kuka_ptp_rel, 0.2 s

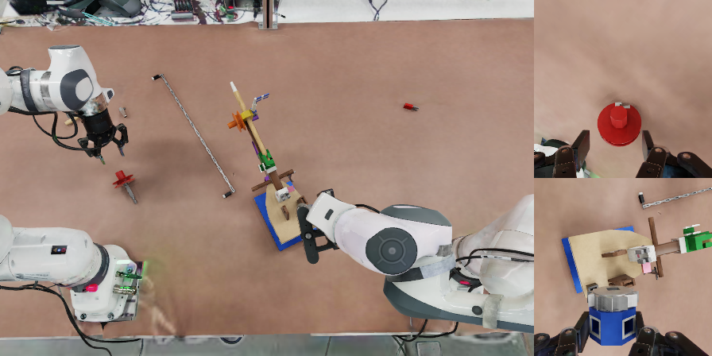R joints 50 -33 35 -155 -6 138 -16, 104 -119 258, 39 12 -91, 89 21 40, 46. L joints 0 1 -2 -143 -1 119 -41, 332 514 115, -46 2 -89, 56 -77 -31, 55. Camera -85 18 1042, 34 0 -94, -1 -100 -1

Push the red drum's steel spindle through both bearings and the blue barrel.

R: PTP_REL {A1 -0.41, A2 2.76, A3 -0.38, A4 -1.07, A5 -2.55, A6 4.39, A7 -2.53}
R: GRIP(5.6)
L: GRIP(54.2)
